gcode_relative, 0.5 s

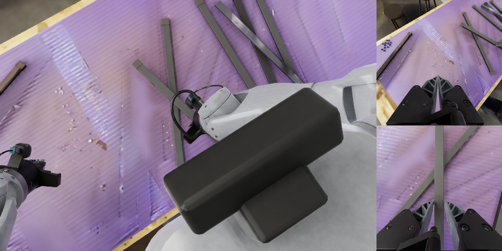R 243 -96 56, 25 7 -97, 24 -97 -1, 20. L 324 269 185, 31 -27 -91, -65 -76 1, 0. Camera 59 53 1147, 17 -11 -98, -54 -84 0

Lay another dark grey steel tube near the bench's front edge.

T1 G91 G1 X-44.8 Y26.2 Z-1.0 A-0.4 B0.0 C26.8 S0.0
T2 G91 G1 X-15.4 Y-15.9 Z-35.1 A4.8 B5.2 C-16.3 S0.0
